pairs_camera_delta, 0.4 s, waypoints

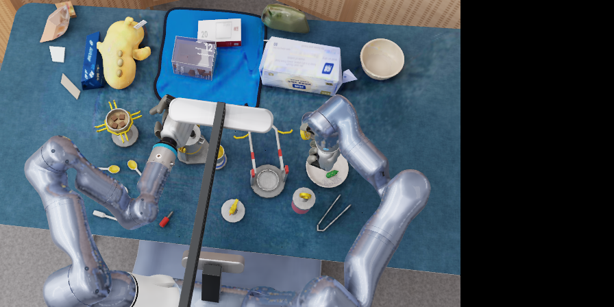R 197 -55 1454, -38 -64 67, 54 44 72, 39, tips -17 96 122, -32 132 138, -27 82 75, -44 82 67, -61 88 57. L -165 -86 1431, -26 9 96, 65 -72 24, 28, tips 32 94 114, 58 123 134, 54 83 87, 90 89 99, 80 91 59. Camera 1505, 0 -32 -95

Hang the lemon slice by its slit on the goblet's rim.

R: position x=-135 y=+21 z=-21 rotation rx=-6.5 ry=-5.3 rz=+25.7 grip=-39 thumb thumb_x=+0 thumb_y=+0 thumb_z=+0 | L: position x=+0 y=+0 z=+0 grip=+6 index index_x=+0 index_y=+0 index_z=+0 middle middle_x=+0 middle_y=+0 middle_z=+0
